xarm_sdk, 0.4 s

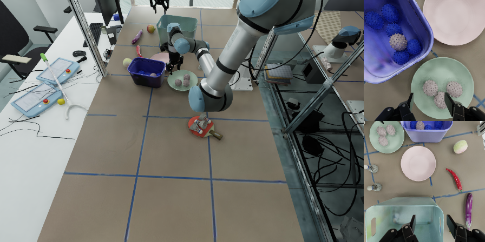R 558 -346 316, 0 -1 -100, 98 -19 0, 70. L 433 89 128, 0 1 -100, -70 -72 -1, 70. Camera 369 1119 988, 0 -58 -82, -100 -2 1
right.set_servo_cartesian([558.3, -346.1, 316.3, 179.8, 0.4, 78.8])
right.set_gripper_position(684)
left.set_servo_cartesian([433.0, 88.9, 127.7, -179.5, 0.0, -44.3])
left.set_gripper_position(678)

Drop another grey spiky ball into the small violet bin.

right.set_servo_cartesian([558.3, -346.2, 316.1, 179.8, 0.4, 78.8])
right.set_gripper_position(680)
left.set_servo_cartesian([407.9, 94.9, 85.2, -179.5, 0.0, -42.3])
left.set_gripper_position(684)
